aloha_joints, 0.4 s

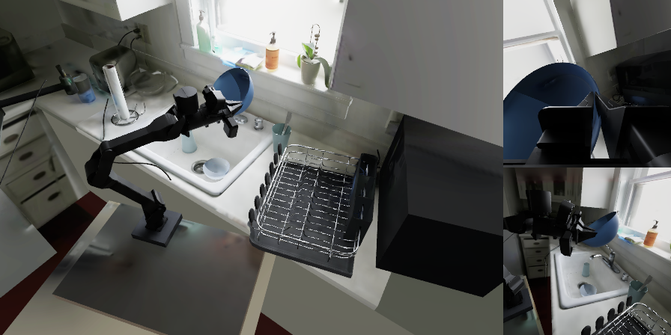R joints -46 62 68 -7 -4 18, 266 -260 417, 74 -67 -1, -64 -71 -31, 1. Camera -546 -543 1000, 67 20 -71, 29 -96 0
[-0.801, 1.074, 1.178, -0.117, -0.069, 0.306, 0.01]

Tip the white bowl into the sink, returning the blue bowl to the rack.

[-0.905, 1.470, 1.414, -0.201, -0.016, 0.334, 0.00]
